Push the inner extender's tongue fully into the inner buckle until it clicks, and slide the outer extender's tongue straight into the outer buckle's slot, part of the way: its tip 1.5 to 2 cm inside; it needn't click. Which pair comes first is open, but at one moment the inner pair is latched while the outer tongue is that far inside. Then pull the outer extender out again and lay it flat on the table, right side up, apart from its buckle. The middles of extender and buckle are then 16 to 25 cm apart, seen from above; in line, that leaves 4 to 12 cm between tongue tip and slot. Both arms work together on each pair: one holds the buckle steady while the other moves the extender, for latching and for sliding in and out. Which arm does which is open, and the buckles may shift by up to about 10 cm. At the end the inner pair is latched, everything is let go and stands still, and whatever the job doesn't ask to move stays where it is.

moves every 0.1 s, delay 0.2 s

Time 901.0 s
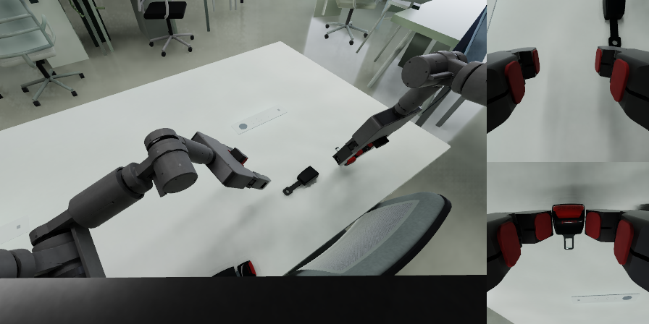C552 R601680400490597521411500454030e621550312 L506673378543579543560509421106e407613294 E500552

B499480498
B499480498
B499480498
B500480498
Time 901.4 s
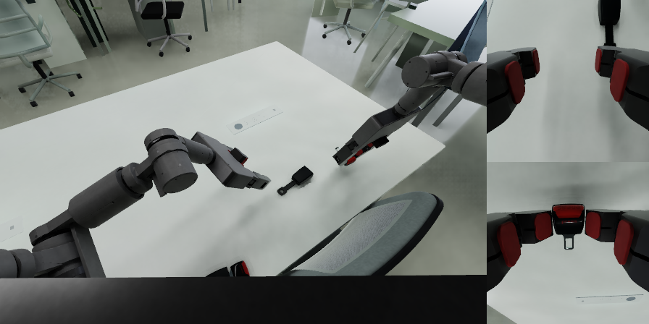C552 R601680400490597521411500454030e621550312 L506673378543579543560509421106e407613294 E500552

B500480498
B500480498
B500480498
B499480498
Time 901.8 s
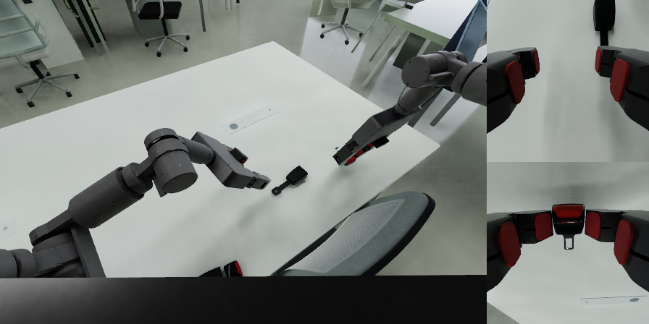C552 R601680400490597521411500454030e621550312 L506673378543579543560509421106e407613294 E500552

B499480498
B499480498
B500480498
B500480498
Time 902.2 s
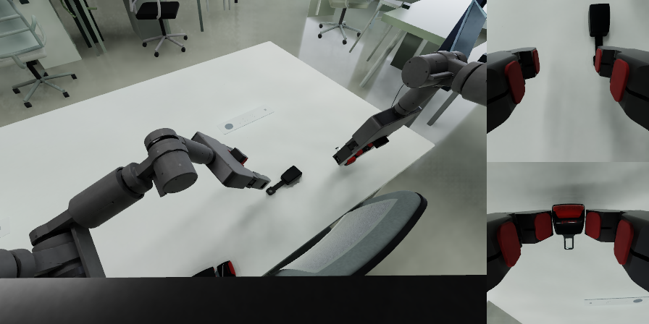C552 R601680400490597521411500454030e621550312 L506673378543579543560509421106e407613294 E500552

B500480498
B499480498
B499480498
B499480498
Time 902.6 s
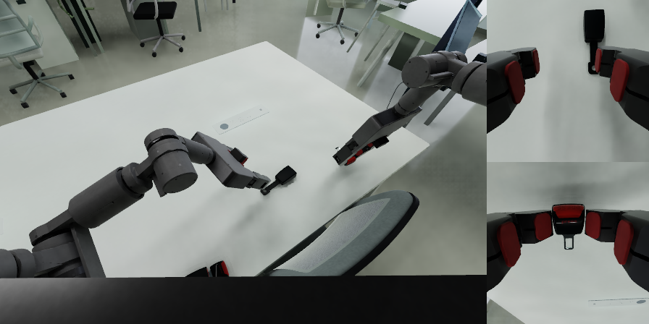C552 R601680400490597521411500454030e621550312 L506673378543579543560509421106e407613294 E500552

B500481498
B500481498
B500481498
B500480498
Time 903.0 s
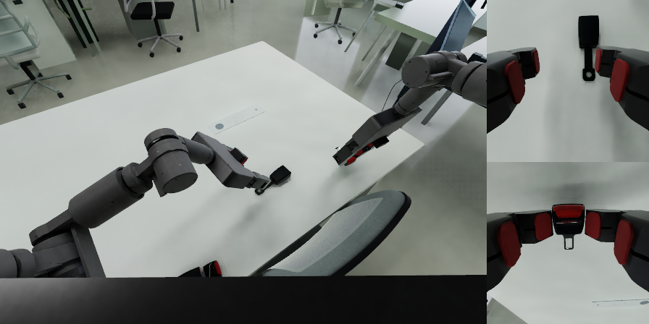C552 R601680400490597521411500454030e621550312 L506673378543579543560509421106e407613294 E500552

B499480498
B499480498
B499480498
B500480498
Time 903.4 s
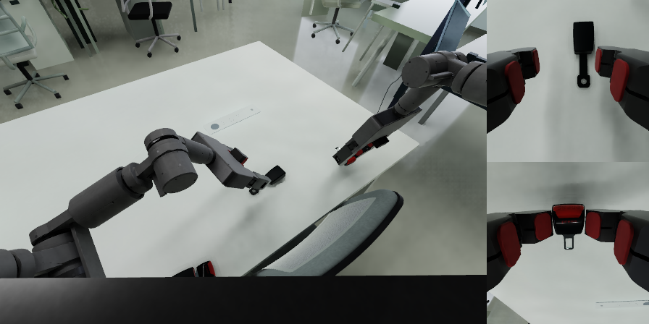C552 R601680400490597521411500454030e621550312 L506673378543579543560509421106e407613294 E500552

B500480498
B500480498
B500480498
B499480498
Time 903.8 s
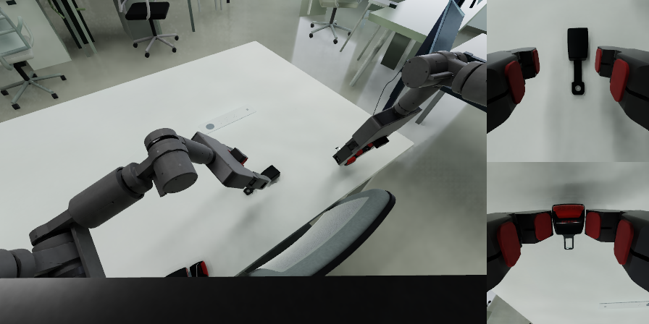C552 R601680400490597521411500454030e621550312 L506673378543579543560509421106e407613294 E500552

B499485498
B499490499
B500494499
hold
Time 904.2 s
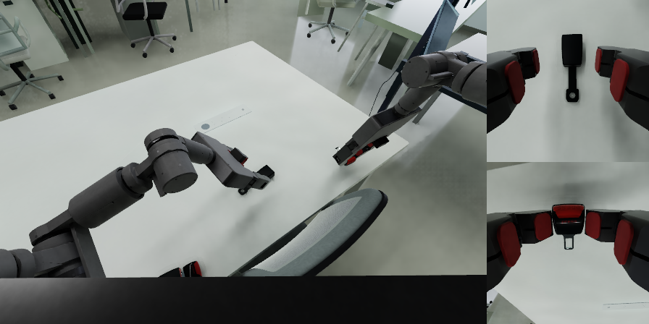C552 R601680400490597521411500454030e621550312 L506673378543579543560509421106e407613294 E500552

hold
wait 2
L504502502
L508504504
L513509507501501499500
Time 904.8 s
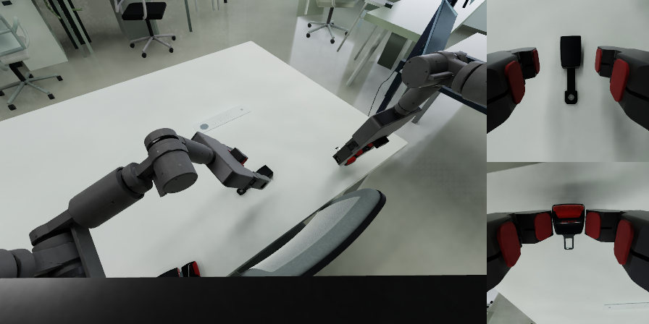C552 R601680400490597521411500454030e621550312 L506673379543579542560509421106e408613294 E500552

L517513510
L515514509500501500494e507492506
L513513508500501500494e506491507
L510511508500501500489
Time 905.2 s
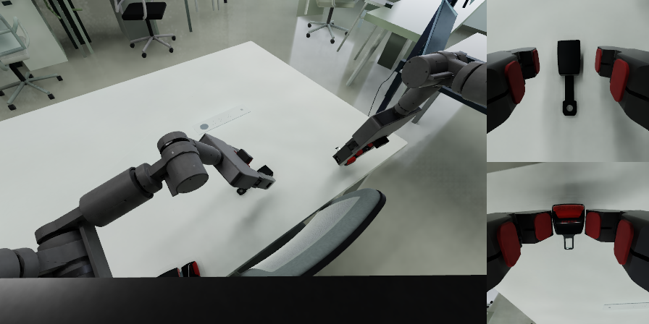C552 R601680400490597521411500454030e621550312 L511678382544579543560510420103e411612294 E500552

L509510507500500500489
L507508506
L505507504
L503504503
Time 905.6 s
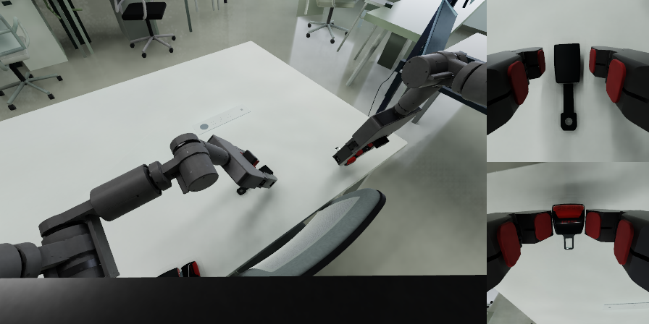C552 R601680400490597521411500454030e621550312 L515683385545579542559509420088e413609296 E500552

L502503502
L501501501500500500489
L501500500500500500494
L500500500500500500489
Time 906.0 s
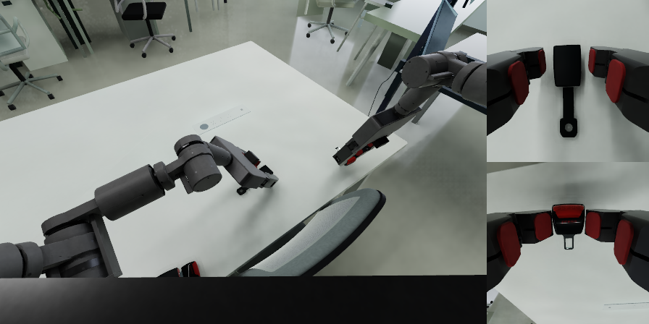C552 R601680400490597521411500454030e621550312 L516684386545579542559509420074e414609296 E500552

L499501500500500500489
L500500500500500500489
L501500500500500500489
L500500500500500500489
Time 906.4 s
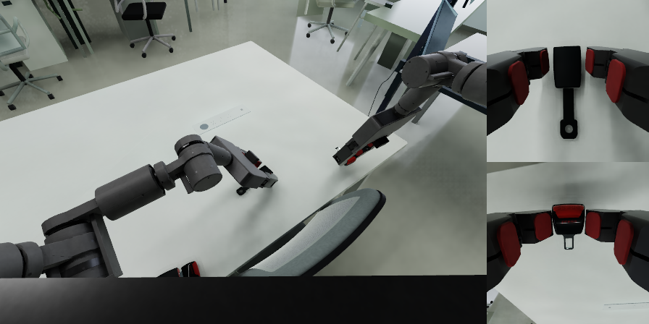C552 R601680400490597521411500454030e621550312 L517684386545579542559509420059e415609296 E500552

L500500500500500500489
L500501500500500500489
L500500500500500500489
L500500500500500500490
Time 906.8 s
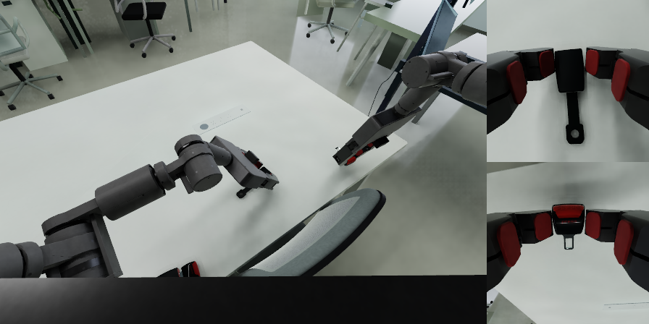C552 R601680400490597521411500454030e621550312 L517685386544579542559509420033e415609296 E500552

L500500500500500500494
L500500500500500500494
L500500500500500500494
L500500500500500500504
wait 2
R497500498500498500490 L500499499500502500490
R494500496499496500490 L500499498500503501490
R489502493499492499490 L500498495500506501490
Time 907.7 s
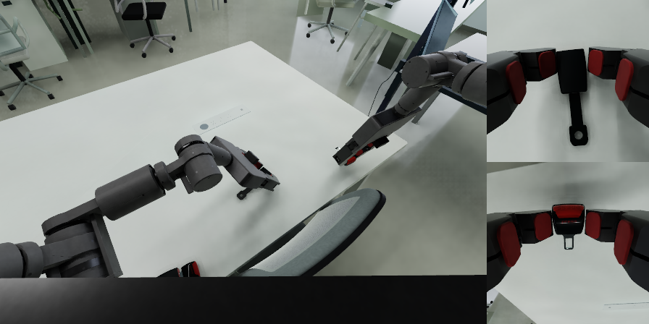C552 R600680400490597521411500454030e621550312 L516685386544579542559509420029e414608296 E500552

R485503491499489499490 L500497492500509502490
R479503487499485499490 L501498488499512502490
R475503484499482499490 L501497487499515502490
R470504482499478500490 L501498486500516502490
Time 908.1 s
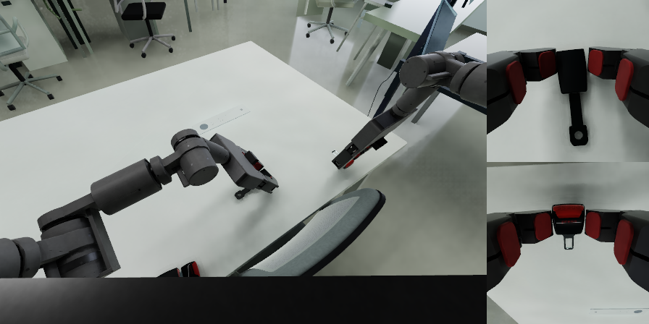C552 R597681396488598518418501443030e621550312 L517684383547580537550510414029e413606299 E500552

R467504481499475500490 L501498485500516501490
R465505479499474500490 L500499484500516501490
R464505478499474501490 L501498485500517500490
R464505479500474501490 L501498486500516499490
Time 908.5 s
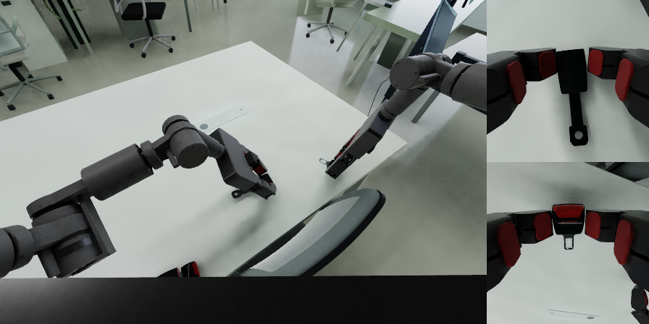C552 R584682389483598512443500418030e619551313 L518683376553581525527511404029e409602303 E500552

R463505480500474502490 L501498487501514499490
R464505482500475502490 L502498489501511499490
R465505482501476502490 L501499491500509499490
R466504483501480502490 L501499494500506499490
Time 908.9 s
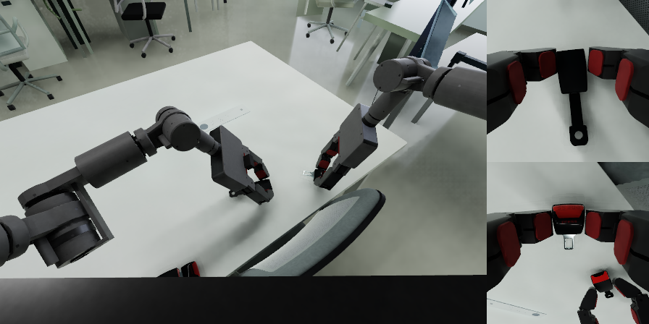C552 R568684380478597504479499402030e614553314 L518683371557581513506512401029e407598306 E500552

R467504485501485502490 L501498497500504499490
R468504487500492502490 Le496494504
R470504489 Le495495504
R475503492
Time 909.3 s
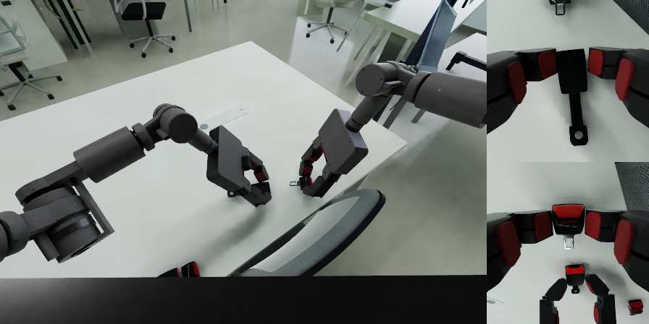C552 R554685373475597498505500400030e608555315 L517683369558581508498512401029e407596307 E500552

R480503495
R486502497
R491501499
R496501500
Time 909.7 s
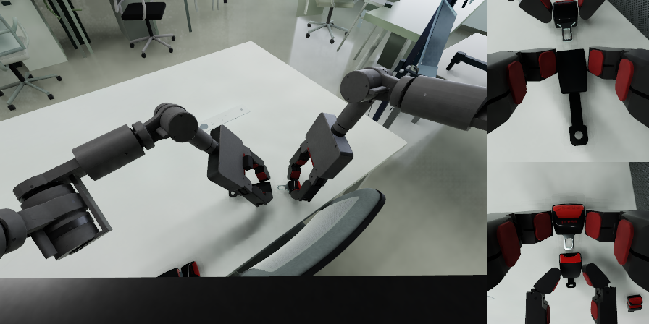C552 R543686370474596498507500400030e604556316 L518683369559581508497512401029e407594308 E500552

hold
hold
hold
R497500500501499499490
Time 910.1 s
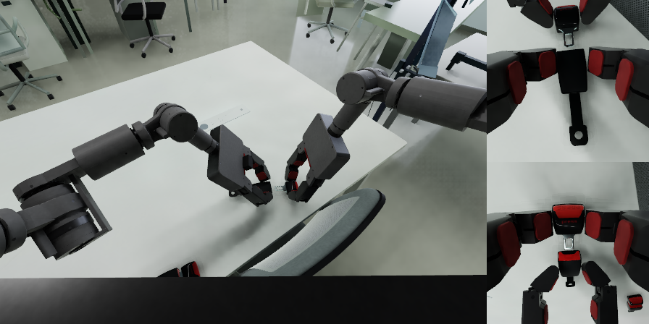C552 R541687370474596498507500400030e603556316 L518683369559580508498512401029e407594308 E500552

R494501500
R494501500
R494500500500499500490
R497501500
hold
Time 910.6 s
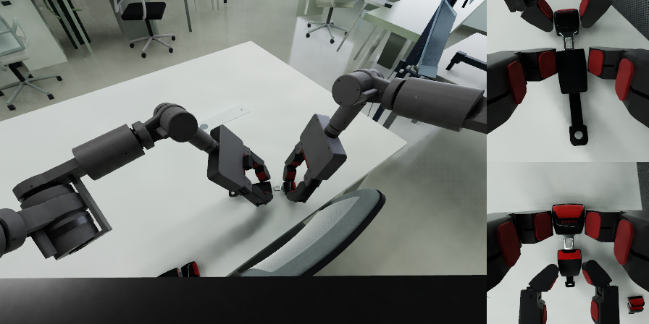C552 R540687370475597498508500400030e601556316 L518683369559580508498512401029e407594308 E500552

hold
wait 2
R497500500
R495500500
R493500499
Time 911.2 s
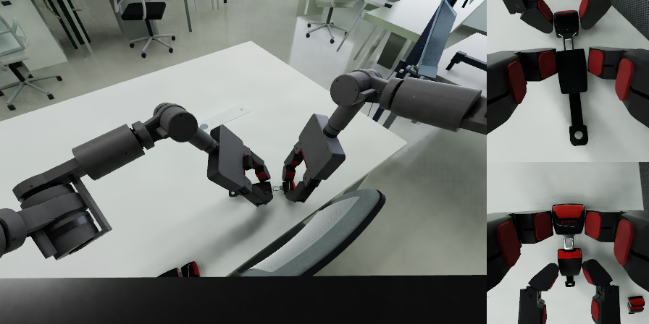C552 R539687370475597498508500400030e600556316 L518683369559580508498512401029e407594308 E500552

R493500499
R492500499
R492500498
R494500499
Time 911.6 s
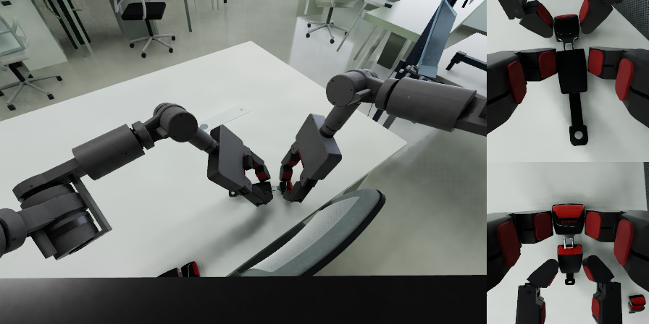C552 R536687370475597498509501400030e598556316 L518683369559580508498512401029e407594308 E500552

R496500499
R498500499
hold
hold
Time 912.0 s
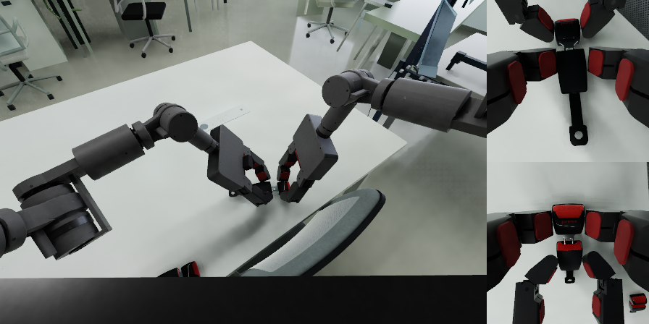C552 R534687369475597498508500400030e597557316 L518683369559580508498512401029e407594308 E500552

hold
R499500500
R498500500
hold
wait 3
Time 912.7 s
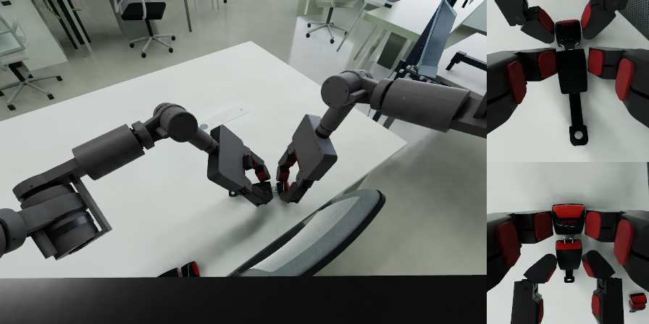C552 R533687369475597498509500400030e597557316 L518683369559580508498512401029e407594308 E500552

R501500500
R502500500
R506501501
R509501501
R512500501
R514500501
R517500502
R520500501
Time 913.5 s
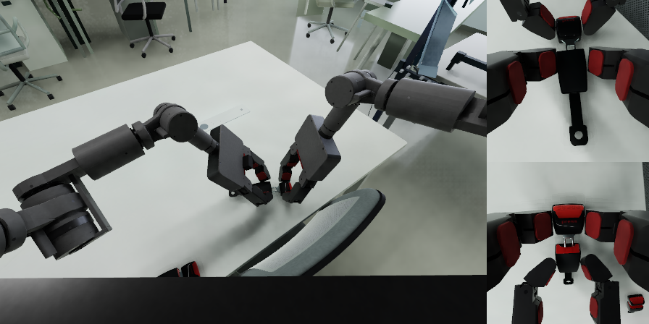C552 R537687369475597498509500400029e599556316 L518683369559580508498512401029e407594308 E500552

R524500501
R526500502
R525501502
R523500502
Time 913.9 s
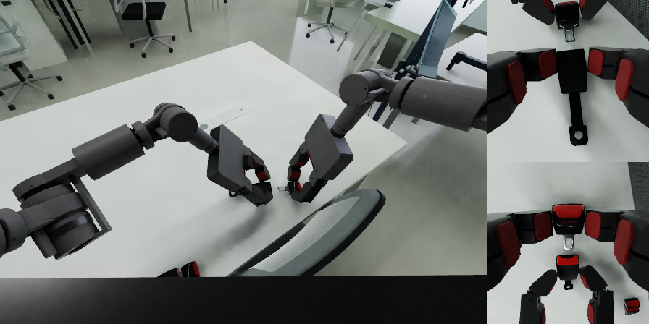C552 R545687370475597498509500400029e605556316 L518683369559580508498512401029e407594308 E500552

R517500502
R510500501
R504500499
hold
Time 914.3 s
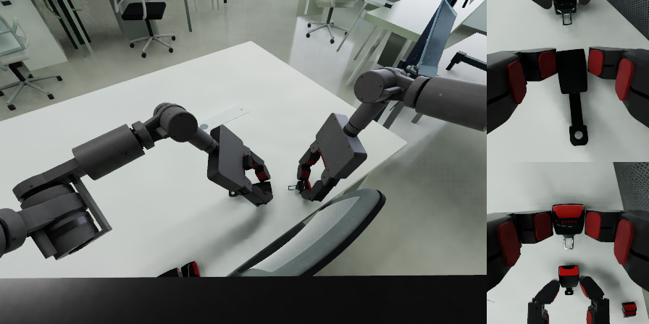C552 R554687371475597498509500400029e611555315 L518683369559580508498512401029e407594308 E500552

hold
hold
R500501500 L500504500
R501503500 L500507500
R500500500500500500540 L500503499500500500540
